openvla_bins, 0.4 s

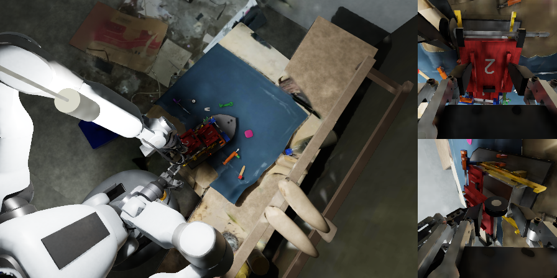R -116 94 963, 49 -55 67, -43 52 74, 44. L -113 22 965, 20 13 97, -58 -78 23, 55. Camera 1087, 0 -13 -99

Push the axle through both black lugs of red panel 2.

142 152 109 108 116 144 155 130 131 130 131 125 130 36
